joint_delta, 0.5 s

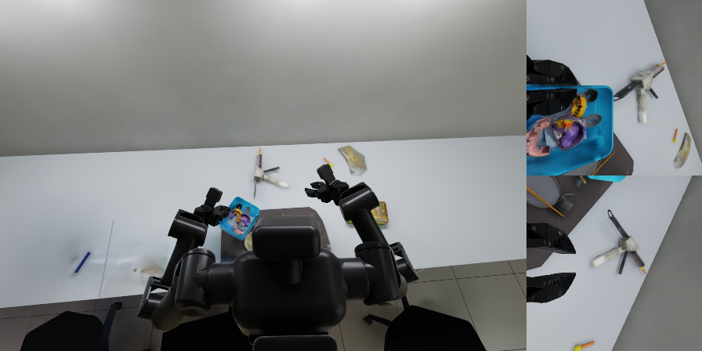R joints -8 -29 12 -124 -13 72 26, 478 -164 190, 54 42 -73, 61 -79 0, 29. L joints 9 32 -3 -132 9 70 -28, 405 220 152, 52 -36 -78, -57 -82 1, 3. Camera -150 45 1363, 52 0 -86, -4 -100 -2

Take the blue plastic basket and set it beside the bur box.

R414509588518504557506499 L362475360561484527509497
